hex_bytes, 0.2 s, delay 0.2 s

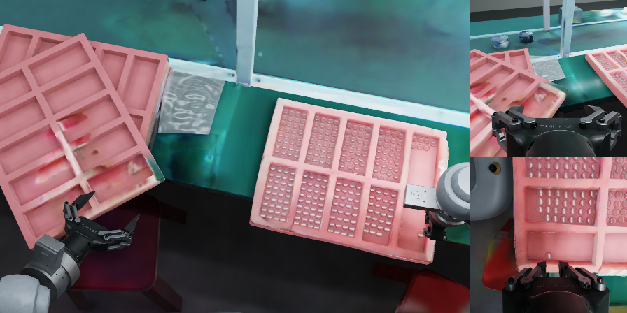R 418 1193 224, 10 100 -1, 21 -1 98, 20. L -236 1074 253, 37 59 72, 89 1 -46, 102. Camera 1249, 0 95 31, 100 0 0

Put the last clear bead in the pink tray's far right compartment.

7FF7FA80C800800800CE6800800800800800800000
